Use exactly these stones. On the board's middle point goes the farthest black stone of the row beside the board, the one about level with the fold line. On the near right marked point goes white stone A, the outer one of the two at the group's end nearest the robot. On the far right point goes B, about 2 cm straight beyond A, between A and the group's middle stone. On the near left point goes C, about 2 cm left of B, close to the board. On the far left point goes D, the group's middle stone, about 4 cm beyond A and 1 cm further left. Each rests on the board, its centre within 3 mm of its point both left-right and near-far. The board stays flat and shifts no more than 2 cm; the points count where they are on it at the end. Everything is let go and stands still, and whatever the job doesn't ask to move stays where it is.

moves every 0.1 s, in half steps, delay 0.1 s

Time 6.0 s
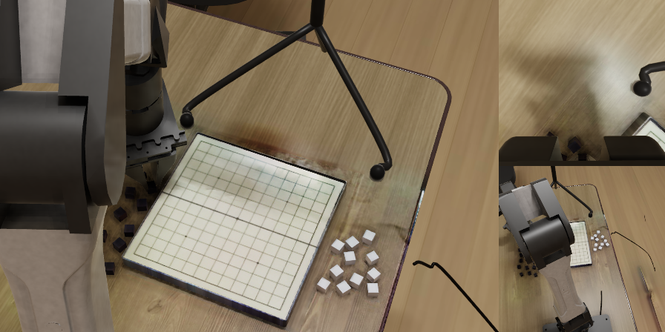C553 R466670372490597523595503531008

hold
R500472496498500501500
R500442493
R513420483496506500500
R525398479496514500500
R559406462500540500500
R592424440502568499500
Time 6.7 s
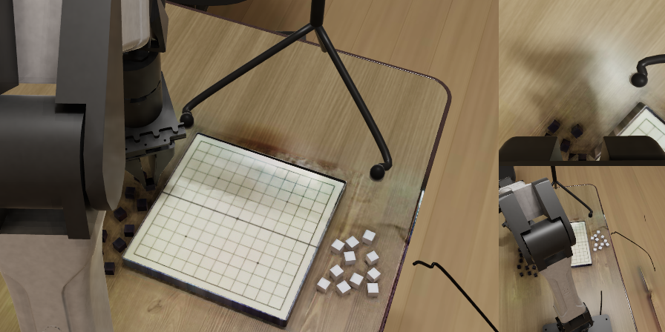C553 R467663369490598520596504528008

R625452437506590499500
R636480440510602497500
R603498455508582498500
R573502474510562497500
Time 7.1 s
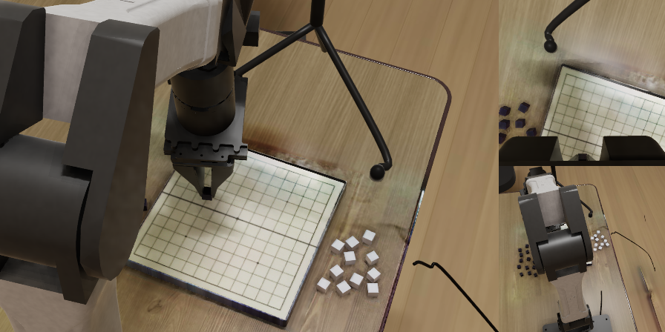C553 R487660359501598522598503481008

R530506496510534497500
R505512509508516498500
R498508513506506499500
R502504511506504499500
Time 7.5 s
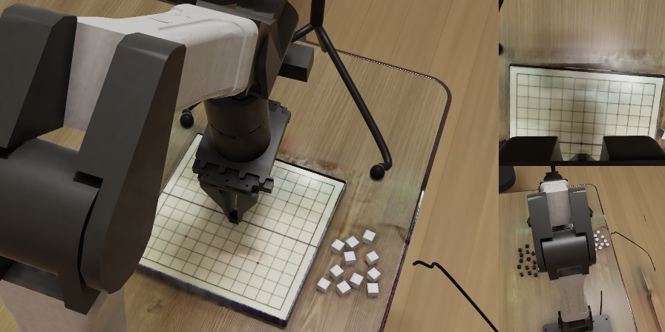C553 R490664358505597522595502469008

R503500510
R501502506
hold
hold
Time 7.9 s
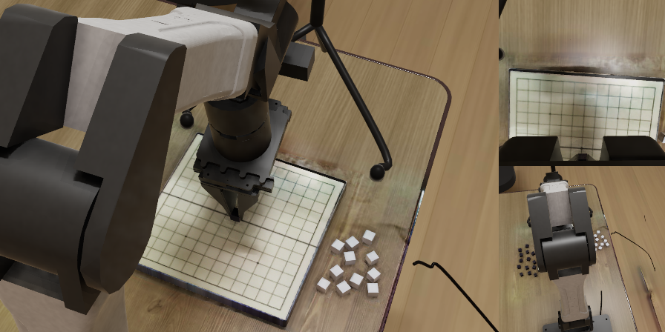C553 R491664359505597524595502469008

hold
hold
hold
R499504503
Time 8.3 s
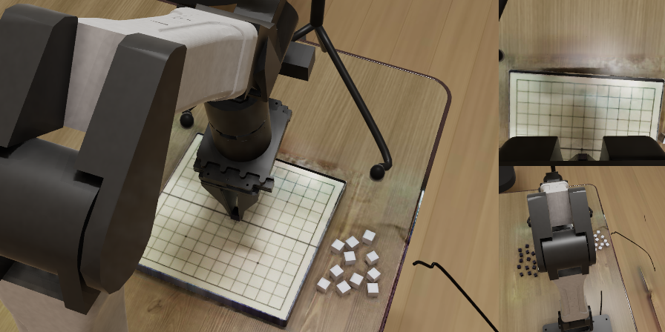C553 R491664359505597524595503468008

R500510504
R500514504
R500514504
R500510504
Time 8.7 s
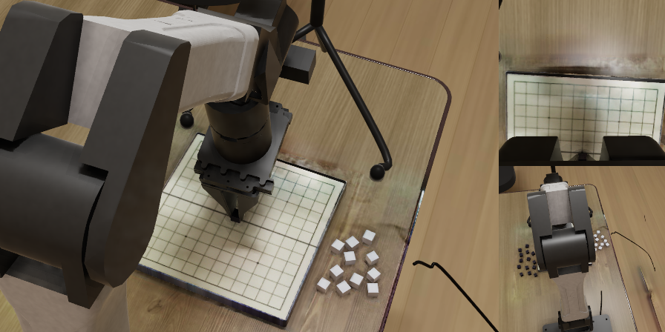C553 R491666359505597523595503468008

R501506506
R500502504
hold
hold
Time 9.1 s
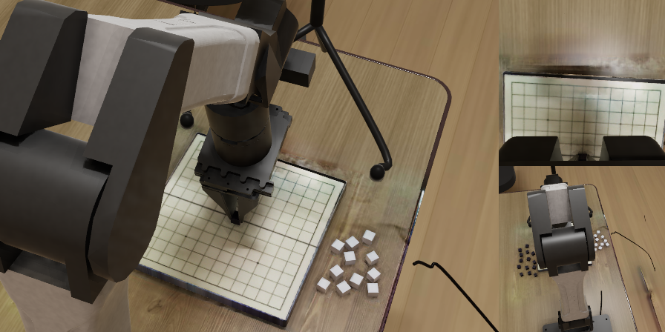C553 R491666360505597524595503468008

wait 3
R501500502500500500515
R501496502500500500515
R500496500500500500510
R500496500
R499474498
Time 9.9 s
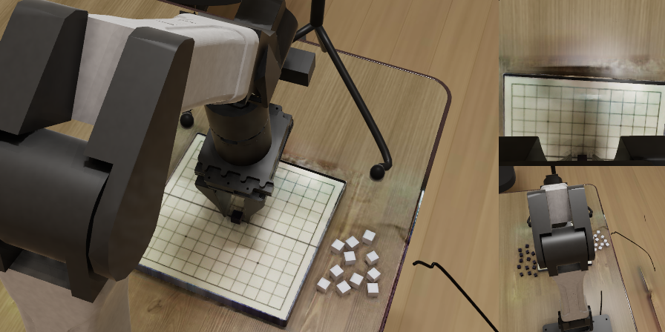C553 R491667360506597524595503468023

R499452498
R506436487498506501500
R515422478498510501500
R540430454497528499493
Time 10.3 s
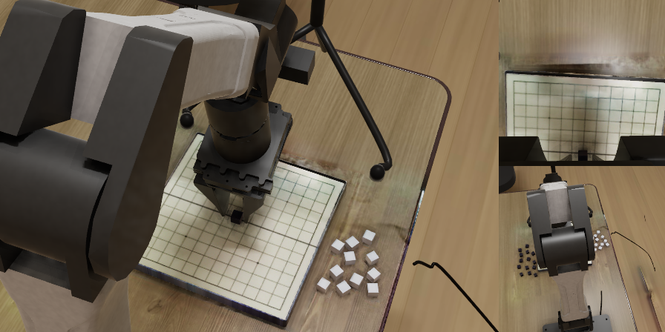C553 R490664359505597522594503467023

R560442428496544500493
R599456423502564496500
R622466428509574492500
R616488422506576494500
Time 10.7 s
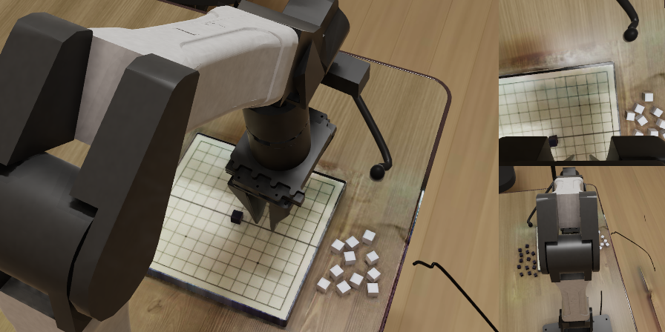C553 R503659350511597520582502442016

R608504422502572496500
R576510443501554497500
R553514463502538499500
R522518485500518500500
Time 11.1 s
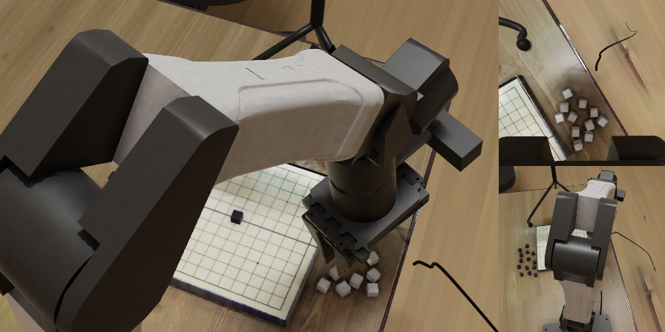C553 R518661340519597516558502419016

R503520498500506500500
R498514501
R503510501
R504504500
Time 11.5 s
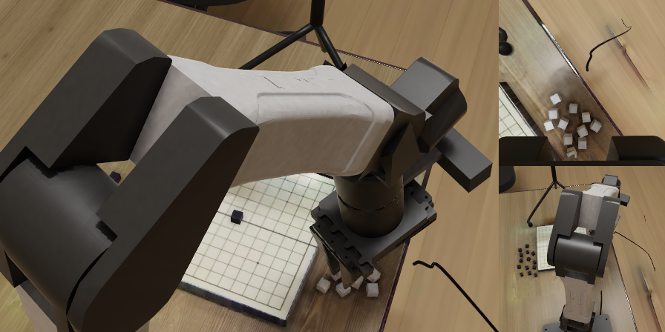C553 R518664340519597515557502418016

R504500500
R503498498
R501496497
R501498497
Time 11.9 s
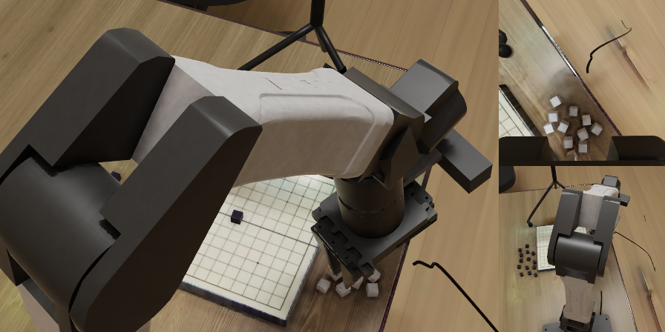C553 R518665340520597515556502417016

R501498497
R501498497
R501498497
R501498497
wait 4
R500504500502492503500
R502512499504482507500
R501518502506480506500
R504520502505484504500
R504518507504494500500
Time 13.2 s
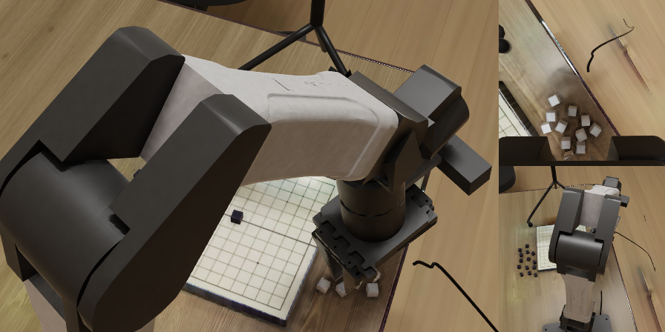C553 R518666339517597515560502420016

R504516507502502496500
R501512506
R501508506
R503506505
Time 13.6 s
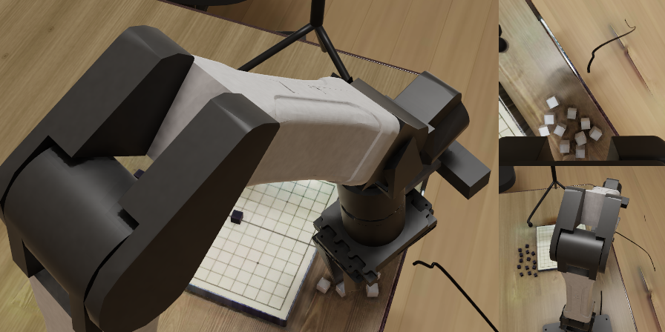C553 R519667339517597516560502420016

R505506504
R502506503
R502506503
R501506502
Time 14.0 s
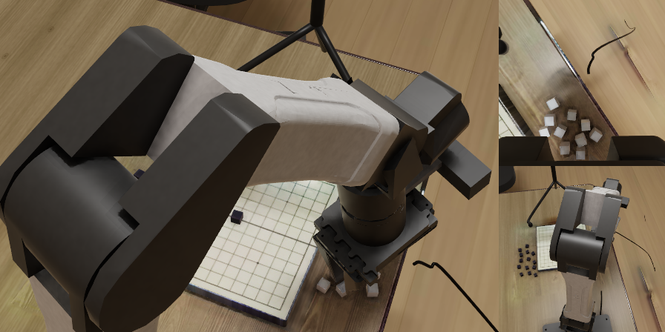C553 R519668340518597516559502419016

hold
hold
hold
hold
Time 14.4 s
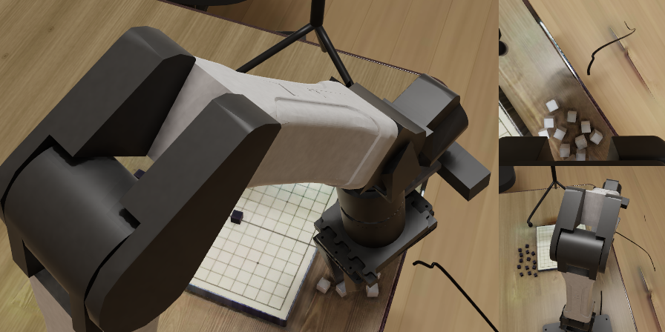C553 R519668340519597517559502419016

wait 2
R499502498
R500506500
R500508500
R500512500
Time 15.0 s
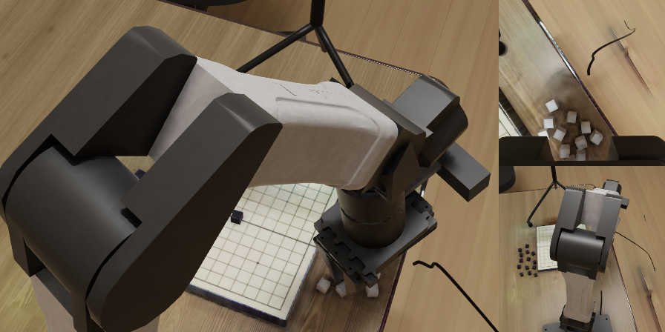C553 R519669340518597516559502419016

R500510500
R501508502
R504504502
R505500504
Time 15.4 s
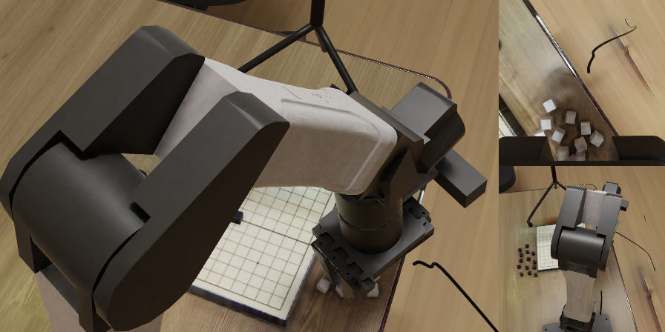C553 R519671340518597516559502419016

hold
hold
hold
R501498502499500498490
R501500502500500500490
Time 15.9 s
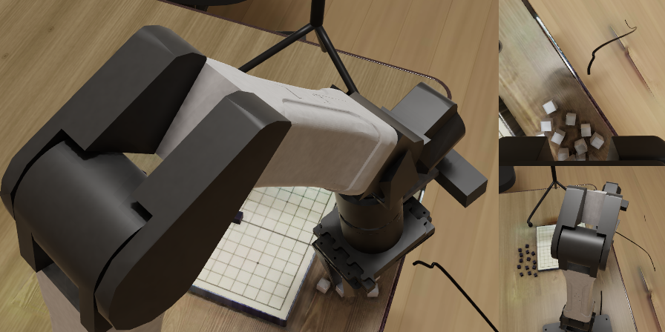C553 R519671340518597516559502419009

hold
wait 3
R497470499
R495442496498500501500
R484420493496504505500
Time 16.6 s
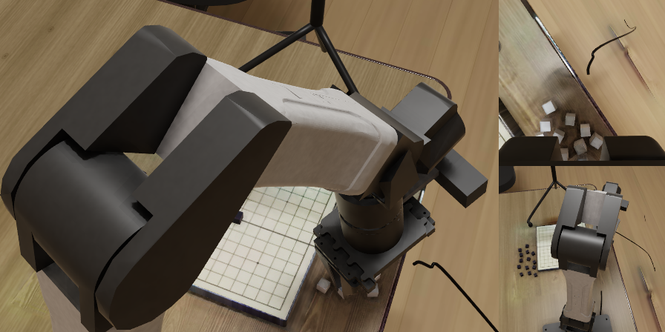C553 R518670339517597515559502419008

R476402491497510502500
R437414490494534501500
R398436487492558502500
R378466496492580502500
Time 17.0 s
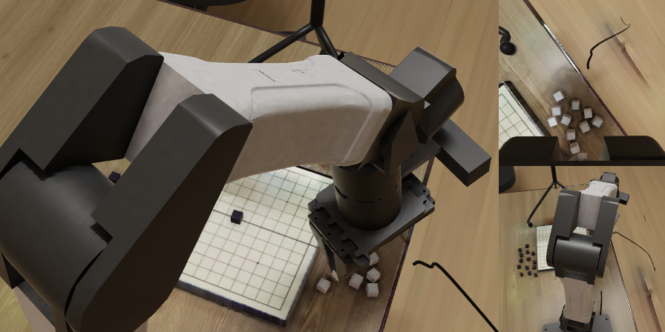C553 R513659341519597512550501414008

R374490501493596500500
R412514507498588497500
R451524519505574493500
R485522513507550492500
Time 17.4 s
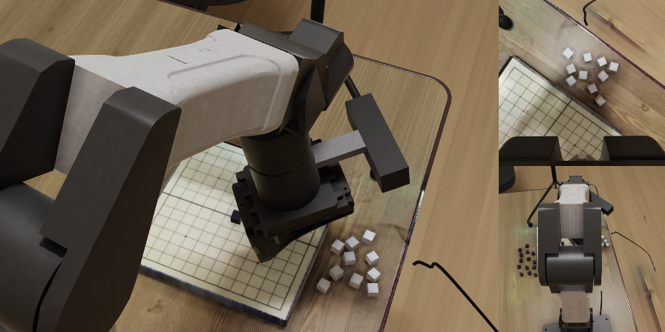C553 R495661345522598502518498402008

R502518508508532493500
R507516505504518495500
R505514501502510496500
R504510500
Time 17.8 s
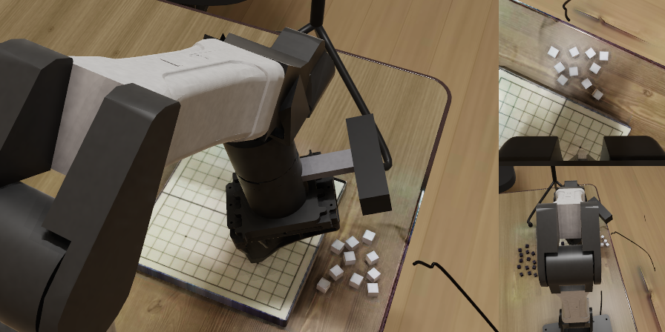C553 R496663346525597501504500400008

R501506497
R500504496
R500502496
R499502494
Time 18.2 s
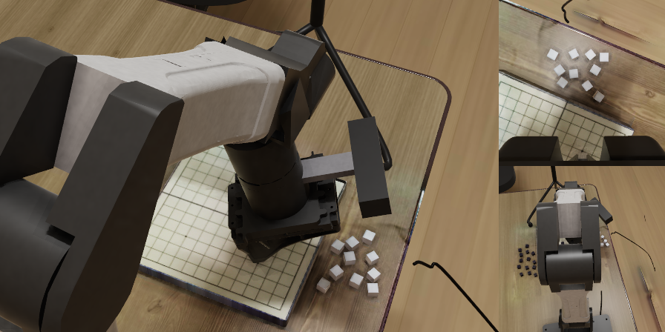C553 R496664347525597502503501400008

R499502494
R500500496
R499498498
hold
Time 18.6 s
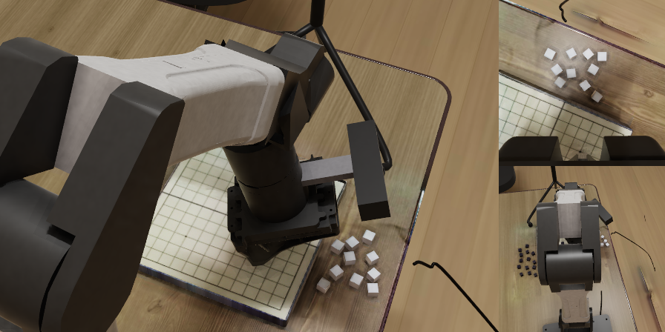C553 R496664346526597501503500400008

hold
R501502502
R499508503
R500510504
R500512504
R501512506
R500512504
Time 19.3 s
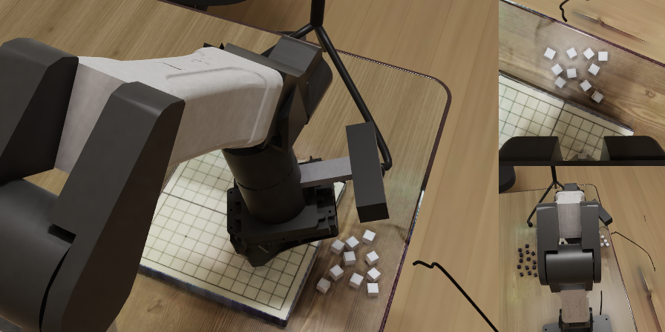C553 R496665346526597502503501400008

R499512503
R500508500
R500508500
R500506500
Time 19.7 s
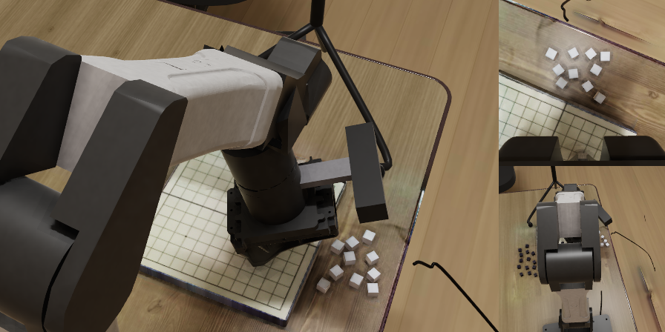C553 R496666347526597502503501400008

R500506500
R500506500
hold
hold
hold
